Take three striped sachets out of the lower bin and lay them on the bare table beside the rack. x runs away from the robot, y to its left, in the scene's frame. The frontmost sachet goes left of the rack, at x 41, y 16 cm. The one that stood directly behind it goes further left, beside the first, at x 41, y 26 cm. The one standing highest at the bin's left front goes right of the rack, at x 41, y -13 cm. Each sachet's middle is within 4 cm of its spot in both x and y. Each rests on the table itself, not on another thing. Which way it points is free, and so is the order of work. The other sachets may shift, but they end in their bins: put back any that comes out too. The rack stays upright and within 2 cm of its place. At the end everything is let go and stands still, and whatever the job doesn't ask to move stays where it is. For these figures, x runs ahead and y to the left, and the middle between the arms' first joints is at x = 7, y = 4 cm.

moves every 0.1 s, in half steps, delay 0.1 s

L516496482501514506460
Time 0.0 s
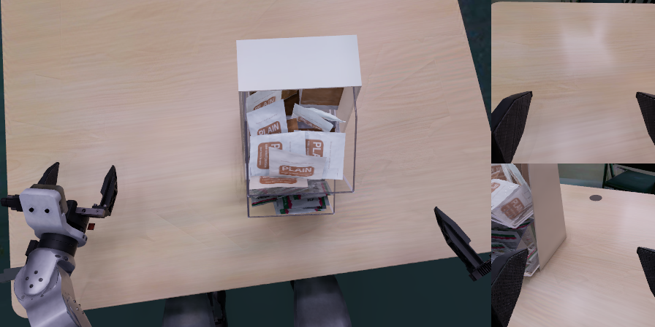C579 R565629271451526583587506549083e562633200 L439659282507536593600494495082e459645201

L530490463502528514460
L545484455504538519460
L555476460506542521472
L560478465506542519484
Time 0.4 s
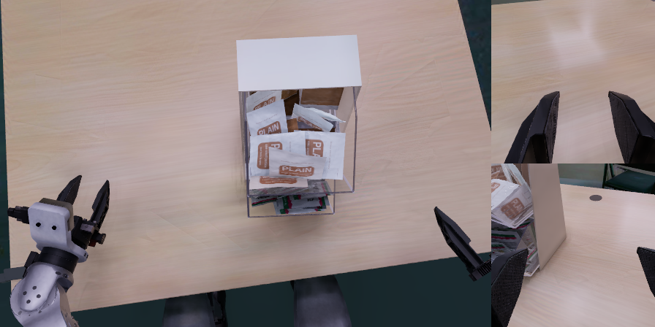C579 R565629271451526583587506549083e562633200 L444659276519537591598501480033e458643195

L562480467506542521495
L562482469506540521500
L562484469506540521500
L564486471506540521500
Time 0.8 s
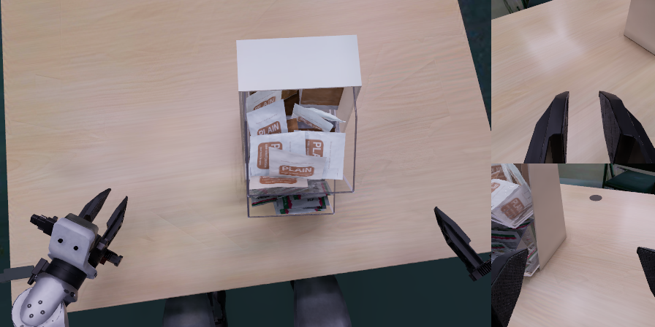C579 R565629271451526583587506549083e562633200 L453656271535537586591510459022e456640190

L566488471506542521500
L565490473506542521500
L565490473506540521500
L565492475506540519500
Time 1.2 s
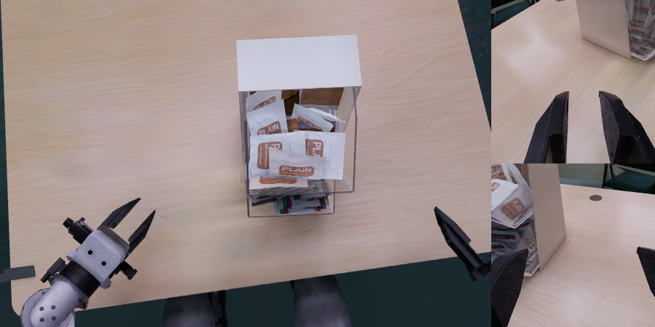C579 R565629271451526583587506549083e562633200 L465653266552539576574523437022e454638188

L567492475506540519500
L567494475506540521500
L569492478506540521500
L567494479506540521500
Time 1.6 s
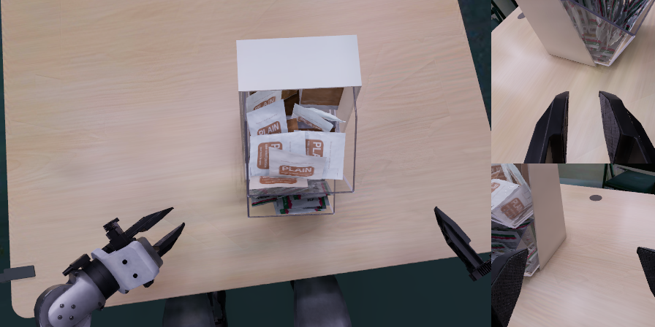C579 R565629271451526583587506549083e562633200 L475652263563542565557532424022e451637188

L567496481506540519500
L567498481506538519500
L567498481506538519500
L568500484506538521500
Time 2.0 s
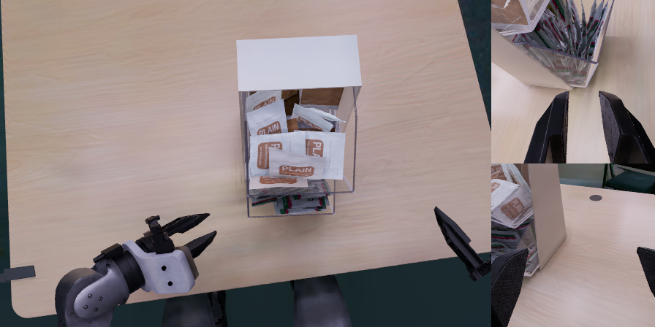C579 R565629271451526583587506549083e562633200 L488649260573548549529542414022e448639195

L564502487504536521500
L544504489502524514500
L535508492499514510500
L533506496499506506500
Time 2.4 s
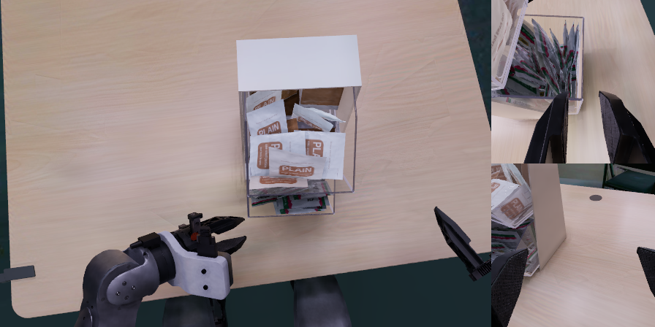C579 R565629271451526583587506549083e562633200 L498649259577553536508547412022e447641204

L534502502e526516521
L528504501502502502500e527514513
L522502502
L518504502502504504500
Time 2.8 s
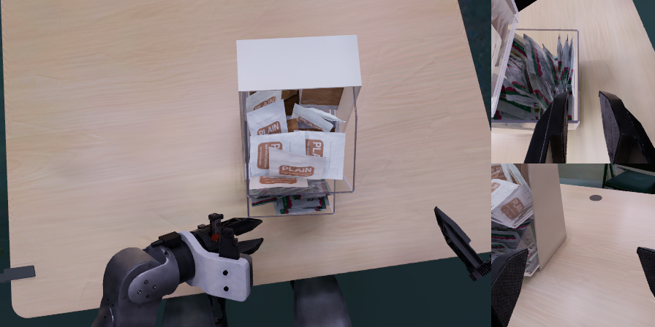C579 R565629271451526583587506549083e562633200 L504649258577554534504548412022e450643207

L516504502
L516504504
L516504504500500502500
L512502503
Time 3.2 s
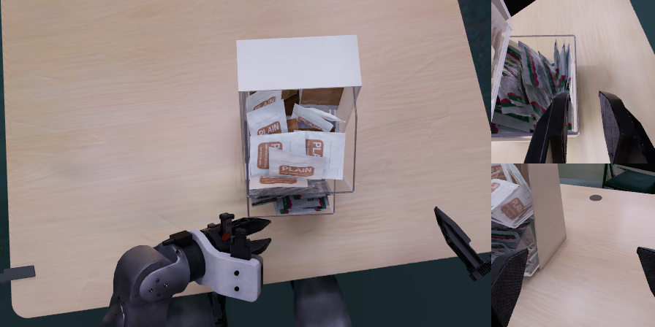C579 R565629271451526583587506549083e562633200 L506649258577555532502549413022e451644209

L506502503
hold
hold
hold
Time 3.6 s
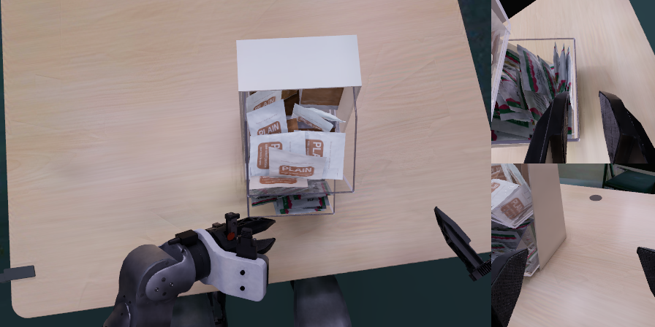C579 R565629271451526583587506549083e562633200 L508649259577556532501549413022e452644210

hold
hold
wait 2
L509506511503498506490
L516510520505496511490
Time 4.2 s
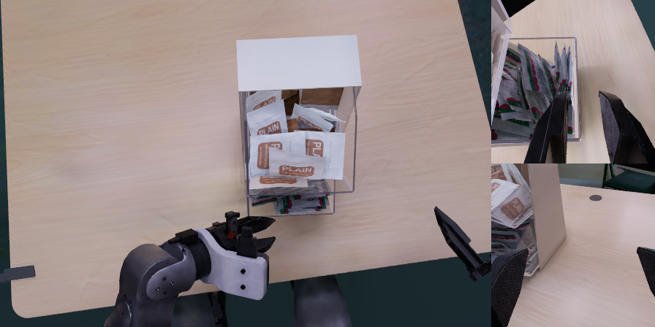C579 R565629271451526583587506549083e562633200 L508649259576556533501549413021e453644210

L514512518505496511494
L511514513501496510500
L509514511501496510500
L511512513503496508500
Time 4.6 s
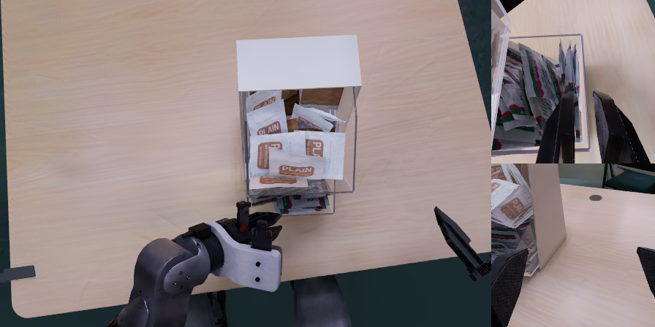C579 R565629271451526583587506549083e562633200 L510651262573559535500551414013e455645214

L507512509501496506500
L507510509501496506500
L507510509501496506500
L507512509501496508500
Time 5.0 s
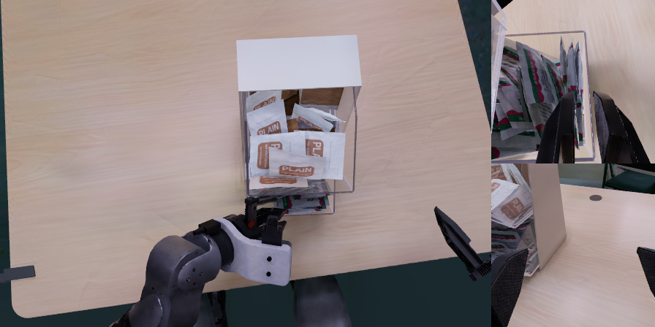C579 R565629271451526583587506549083e562633200 L512653264569562538500552415013e457645216

L506512505499496506500
L504506504
hold
hold
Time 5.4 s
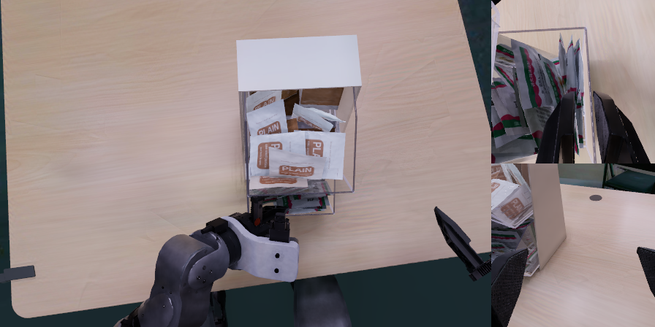C579 R565629271451526583587506549083e562633200 L513654264566564539500552414013e458646217

hold
hold
L500498500502500500495
L500500500500500500495
hold
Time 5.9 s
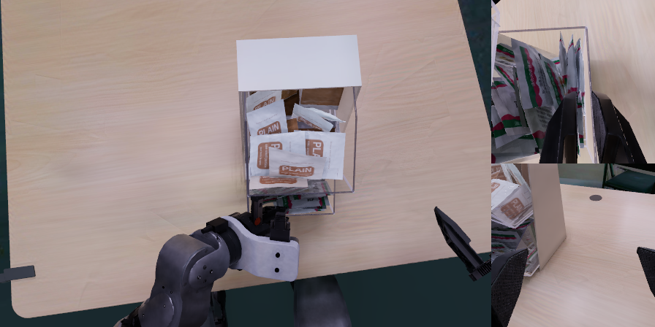C579 R565629271451526583587506549083e562633200 L513654265566564539500552414009e458646217

hold
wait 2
L502504502
L504506504
L505510507
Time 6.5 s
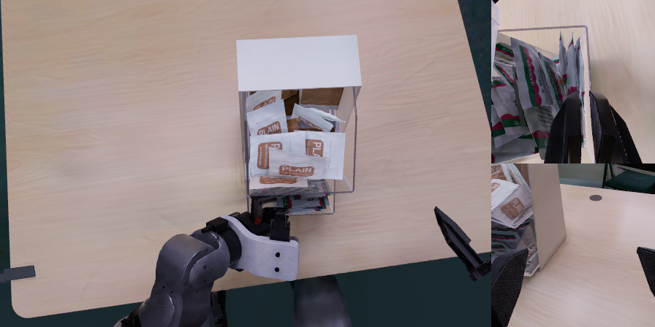C579 R565629271451526583587506549083e562633200 L513655265566565539500552414007e458646217

L507510509
L503506506
L502502502
L500502502502500500494
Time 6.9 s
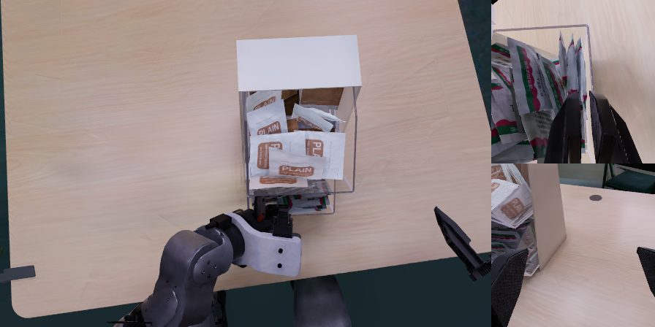C579 R565629271451526583587506549083e562633200 L514656266566564539500552414006e459646217

L500502502502500500494
hold
hold
hold
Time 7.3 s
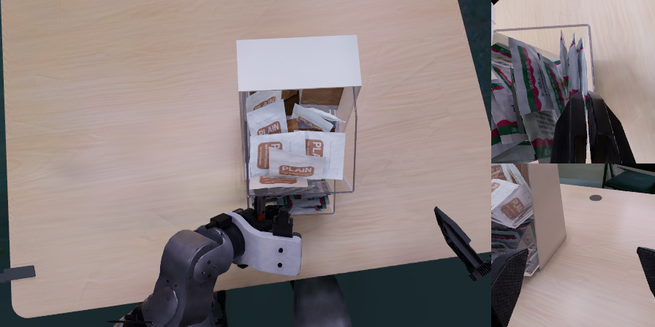C579 R565629271451526583587506549083e562633200 L514656266566564539500552415002e459646217

L495486489499504494499
L492472481495506487499
L489456473494512479499
L489450469495516473499
L485446468495520469499
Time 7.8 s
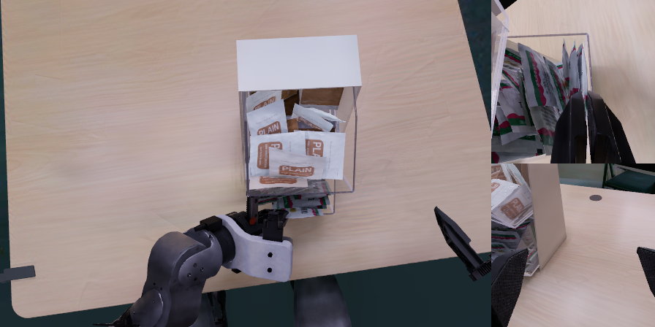C579 R565629271451526583587506549083e562633200 L512652264572559536501551414001e457645216

L484442466496522465499
L470438462496522465499
L456434463496520465499
L466452476499514476499
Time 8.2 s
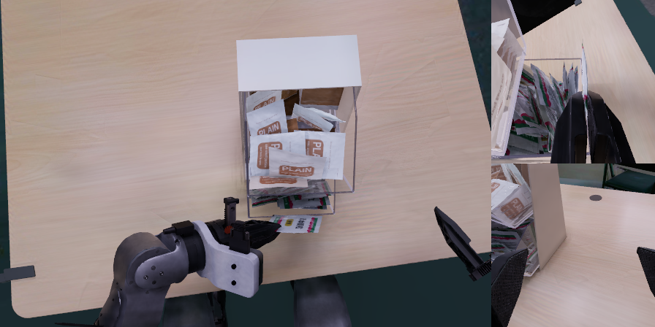C579 R565629271451526583587506549083e562633200 L508643258586545525501547412001e453644212

L485472488502506486499
L496490496
L498498496e490496501
Le490496503
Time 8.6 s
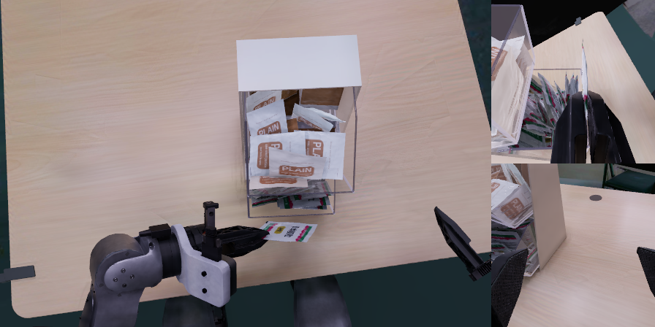C579 R565629271451526583587506549083e562633200 L505639257590538522502547412001e451644210

hold
L502498496
hold
hold
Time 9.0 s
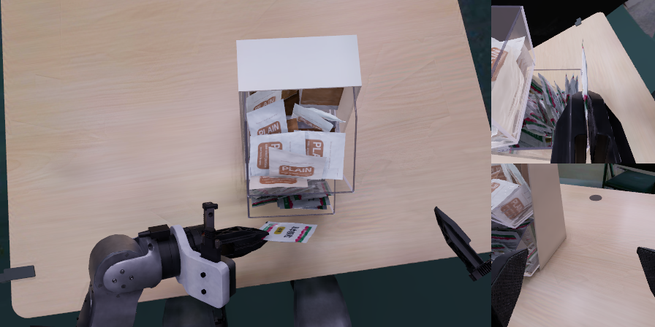C579 R565629271451526583587506549083e562633200 L505639256590538522502547412001e450643209

hold
L471494493498498502499
L443490488496496504499
L419484485496494504499
L443484490e455470473
L440490499502488504499e451462466
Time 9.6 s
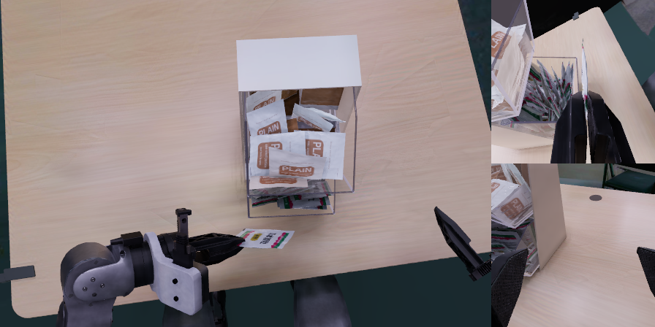C579 R565629271451526583587506549083e562633200 L496638254589540523503545411001e446640205

L433496505505482509499
L418494511507476509499
L438494511507482507499
L439504521507484511499e476470479
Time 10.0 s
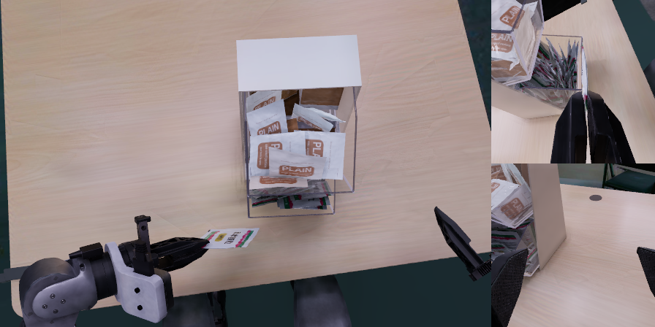C579 R565629271451526583587506549083e562633200 L487637254585543530508546411001e440635199

L434516529509480513499e476470483
L419524537508476515499
L445512528509482507499
L448522536511482513499
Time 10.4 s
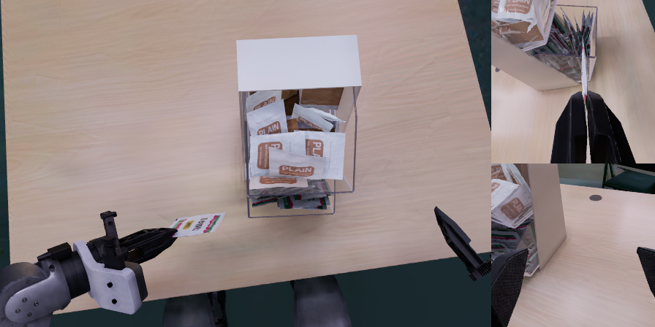C579 R565629271451526583587506549083e562633200 L475639258578547541515550415001e437631196

L447532544512480515499
L440540554512476517499
L445544558514476518499
L451548561516474518499
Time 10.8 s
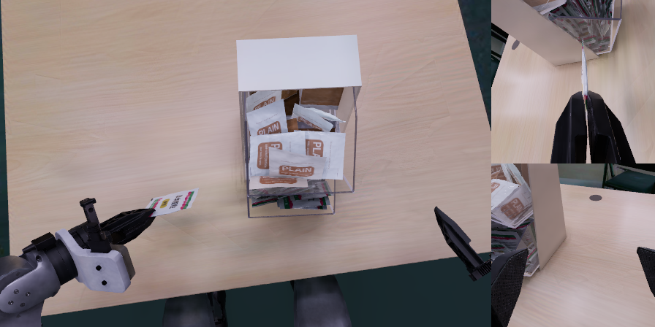C579 R565629271451526583587506549083e562633200 L467644265569549553520557421001e438633197

L459546556514478516499
L465552556516478516499
L469554559518476518499
L476550552516478516499
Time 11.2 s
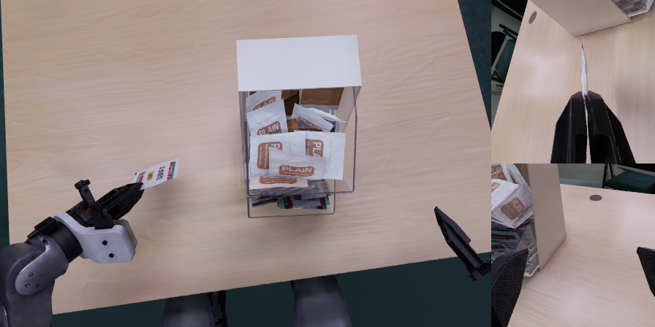C579 R565629271451526583587506549083e562633200 L462652275557549566525567430001e440636200

L481548546514482516499
L485544543513486513499
L490542539511488511499
L490534531509490509499
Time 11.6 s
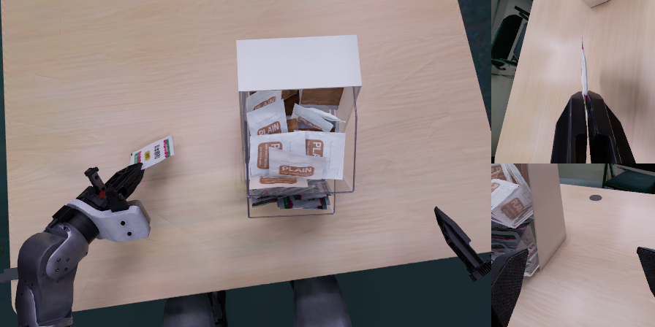C579 R565629271451526583587506549083e562633200 L460659283546546576527574439001e444639204

L492522517505494507499
L494516513506496505499
L498514514
L498516516
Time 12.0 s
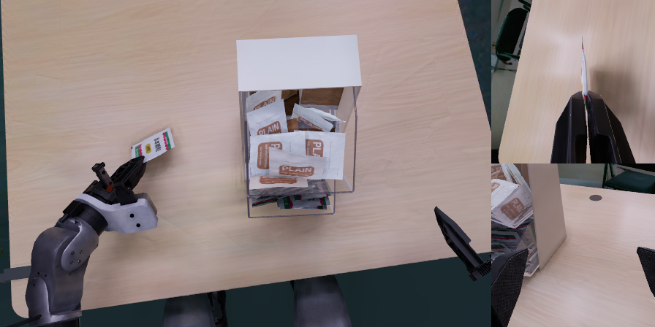C579 R565629271451526583587506549083e562633200 L459664286542545579526577442001e445641206

L498514514
L498514514502500500499
L498512514
L499514512504500500499
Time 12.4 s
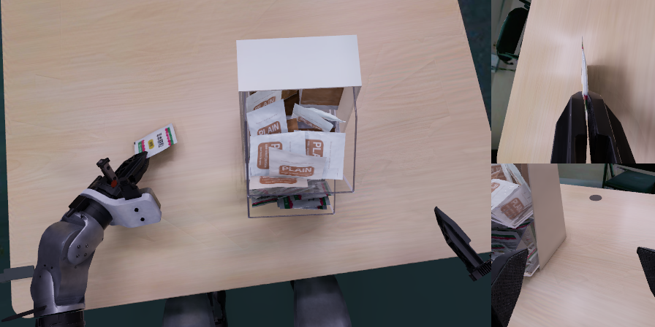C579 R565629271451526583587506549083e562633200 L460666288542544580526578443001e446641208

L497512508
L498510504500500502534
L496508500498498502534
L496502500498498502525
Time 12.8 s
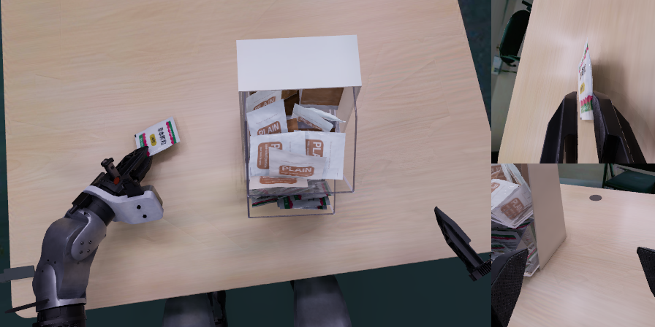C579 R565629271451526583587506549083e562633200 L460667290542542580526579445019e446641209

L496498502500498500506
L496498502
L496498502
L496498502
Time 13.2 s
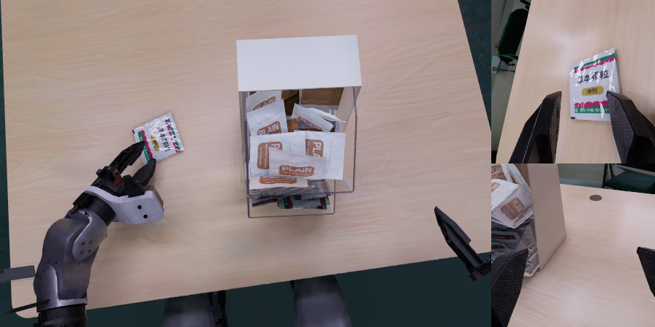C579 R565629271451526583587506549083e562633200 L460668289542543580526579444034e446641209

L496498502
L496498502
L496498502
L496498502
L496498502
L496498502
L496500502
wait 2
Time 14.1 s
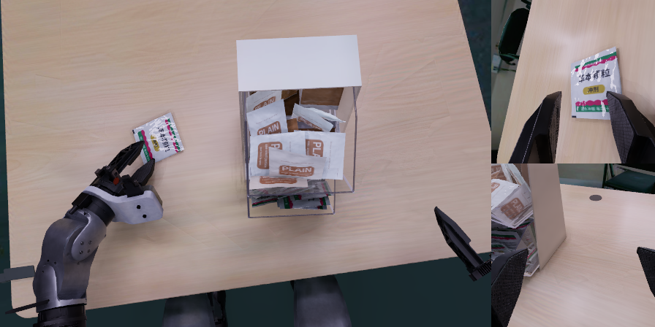C579 R565629271451527583587506549083e562633200 L460668289542543580526579444034e446641209

hold
hold
L503486474492506499483
L508474447482514496483
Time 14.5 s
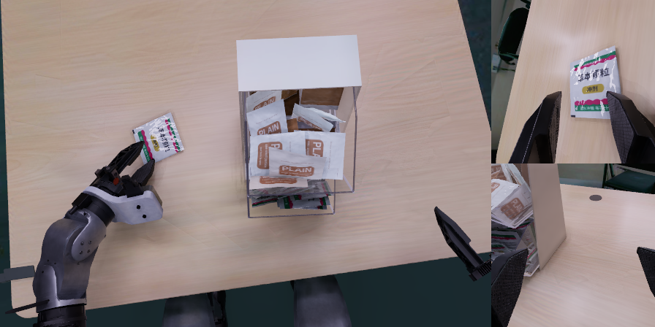C579 R565629271451527583587506549083e562633200 L460668289542544580526578444031e446641209

L509464435481516494490
L527462441481516494500
L543464442481516494500
L553464442479518494500
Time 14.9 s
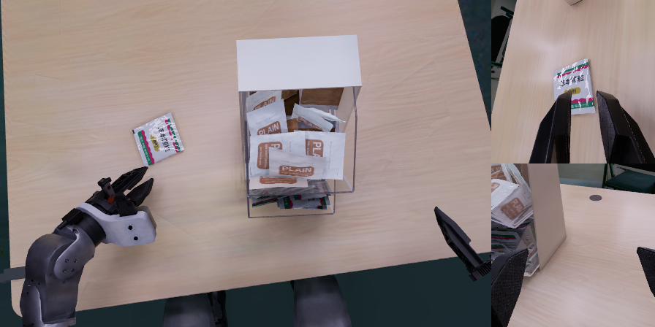C579 R565629271451527583587506549083e562633200 L463663279550551570522570433018e444639203

L559468444481518494500
L566472449481518494500
L572476450481518492500
L552484466487512494500
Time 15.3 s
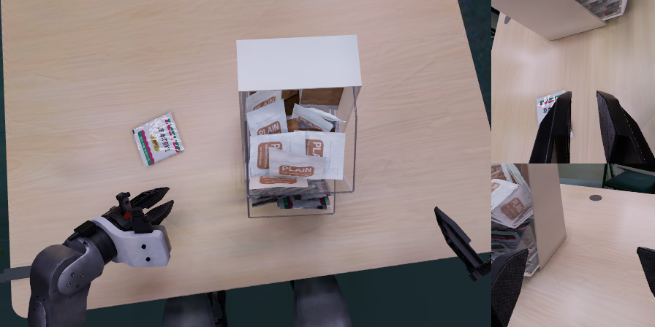C579 R565629271451527583587506549083e562633200 L472658270558557558517562423018e445639199

L554486468489514495500
L564488469489516495500
L578484465489518495500
L555490474492512497500
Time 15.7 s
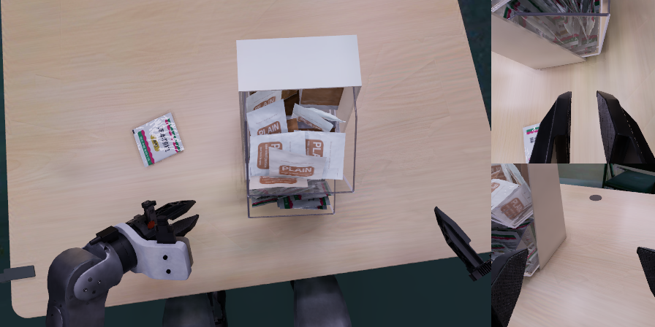C579 R565629271451527583587506549083e562633200 L481655266564558551513557419018e446639199

L557492476492512497500
L567492477492516497500
L579488477492518497500
L559494480494514499500
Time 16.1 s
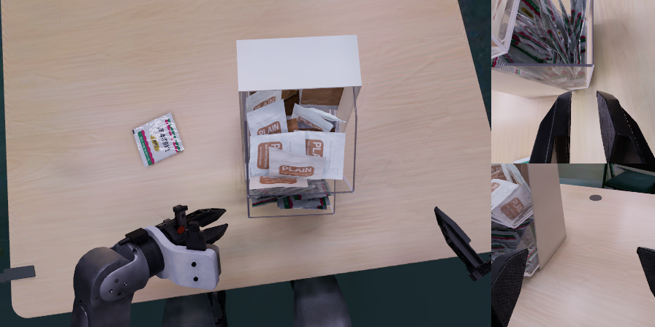C579 R565629271451527583587506549083e562633200 L491653263570557543508553416018e449642202

L550498487496508500500
L545498493500506500500
L545496497
L537498496
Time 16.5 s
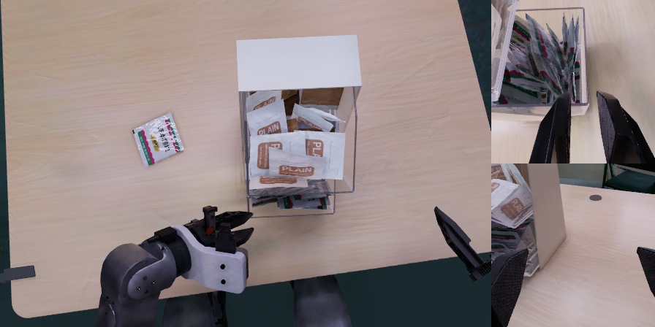C579 R565629271451527583587506549083e562633200 L501651261572558538503552415018e453644206

L531500495500504502500
L527500495e504502515
L523500495e501502512
L523500497500504500500
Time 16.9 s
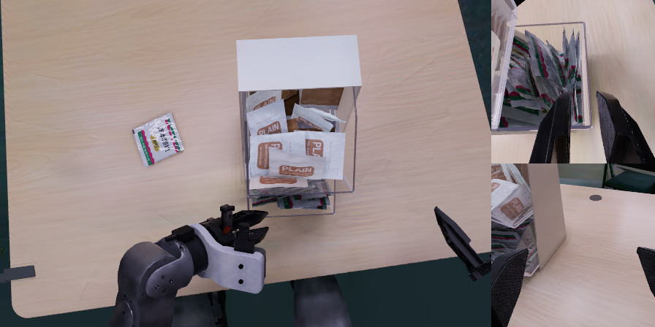C579 R565629271451527583587506549083e562633200 L506650262573558538502553415018e456645209

L521500496
L521500496
L515500496
L508502497
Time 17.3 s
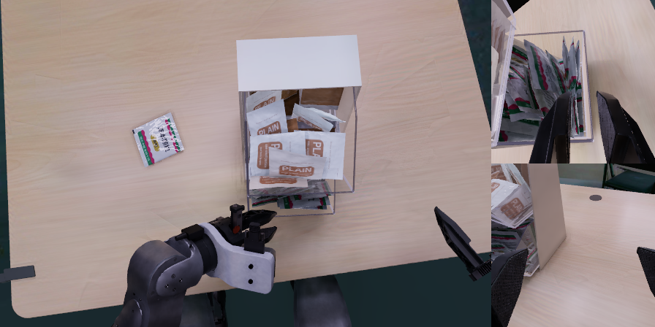C579 R565629271451527583587506549083e562633200 L509650262573557537501554416018e456645210

L506502497
L506502497
L505500494
L505502494
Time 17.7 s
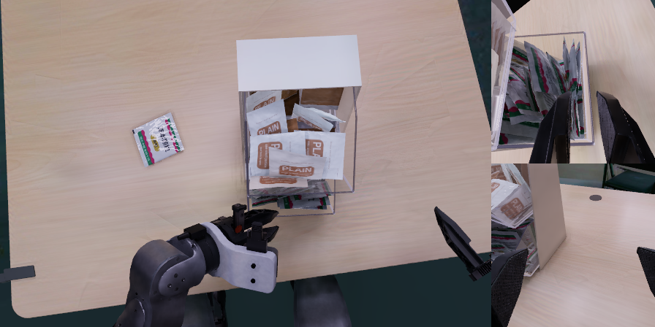C579 R565629271451527583587506549083e562633200 L509650262573558537501554416018e457645211

L505502494
L505502494
L505502494
L505502494
L502500496
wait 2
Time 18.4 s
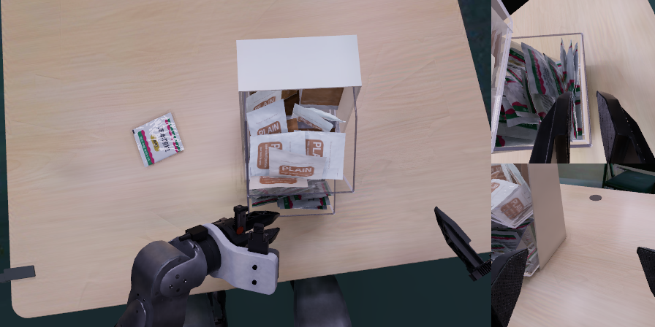C579 R565629271451527583587506549083e562633200 L509651261573558537500553415018e457646211

hold
L509506505502498504482
L517512512501496508482
L520518516503494512493
L516522516501494512500
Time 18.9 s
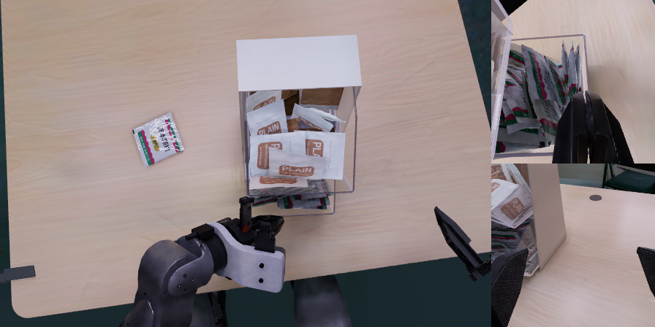C579 R565629271451527583587506549083e562633200 L511651263571559538500554416000e459646212

L511518509501496510500
L509516509501496508500
L507514509501496506500
L505510507
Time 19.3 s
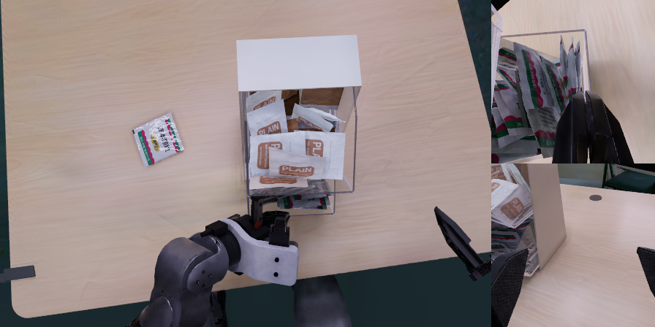C579 R565629271451527583587506549083e562633200 L513654264567563540499554416000e461646213

L505510507502498504500
L507510509502498504500
L507510509
L504506504
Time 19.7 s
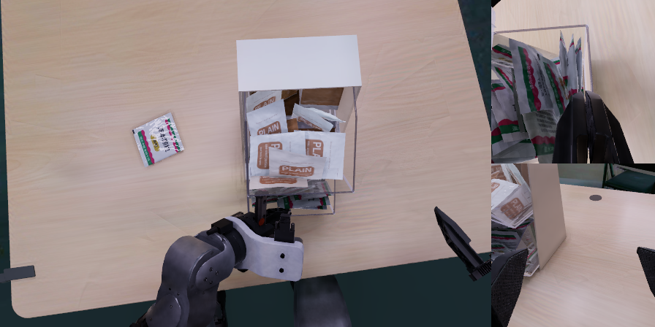C579 R565629271451527583587506549083e562633200 L514656265565564541500554416000e462646214

L502502502
L502498504502500502514
L501496508502500502508
L501496506502500502505
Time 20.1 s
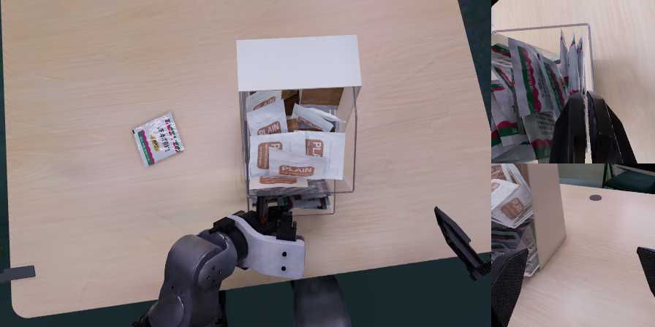C579 R565629271451527583587506549083e562633200 L514656266564564542500555416006e462646214

hold
hold
hold
L502500502500500500493
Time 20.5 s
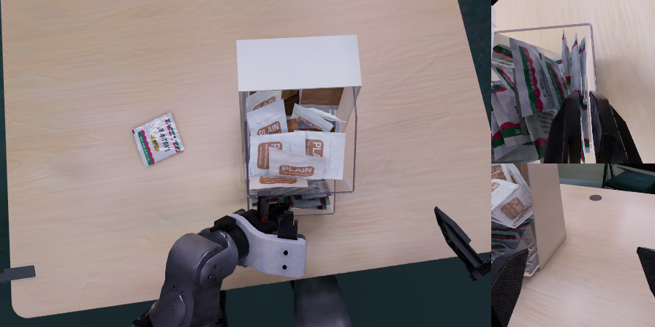C579 R565629271451527583587506549083e562633200 L514656266563565542499555416007e463646215

L502500502500500500493
hold
hold
hold
